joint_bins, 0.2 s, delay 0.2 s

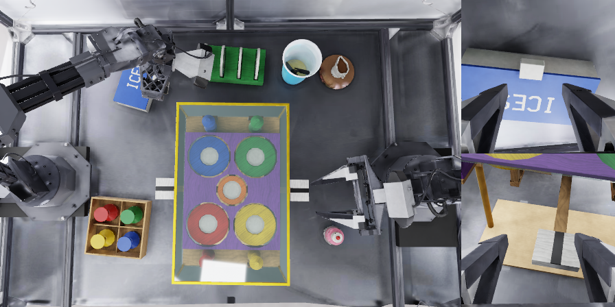R joints 7 -49 73 11 -5 -15, -35 -181 215, -13 94 -32, 99 16 7, 54. L joints 36 14 8 9 73 43, 257 170 112, 5 16 -99, -99 15 -3, 44. Camera -2 -7 865, 9 1 -100, 0 -100 -1

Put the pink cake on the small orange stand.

96 140 138 32 74 185 255 129 129 132 128 122 128 198
